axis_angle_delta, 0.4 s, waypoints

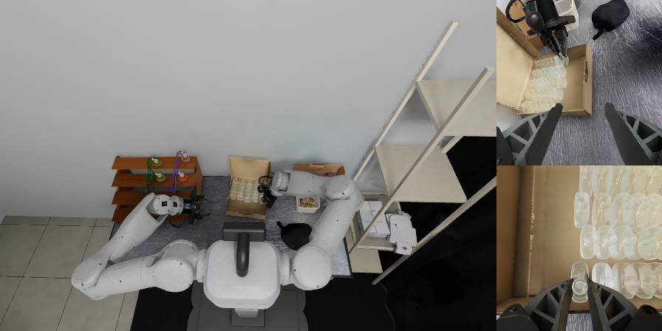R 427 -69 45, 7 36 -93, 99 -11 3, 15. L 314 174 191, 26 -70 -67, -92 3 -38, 51. Camera -170 -35 1308, 54 3 -84, 3 -100 -2

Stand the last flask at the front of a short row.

right position: -0.1 -0.1 -0.9; rotation: -0.64 0.62 0.46 0.3; gripper: 0.0
left position: 0.0 0.0 0.0; gripper: 5.2
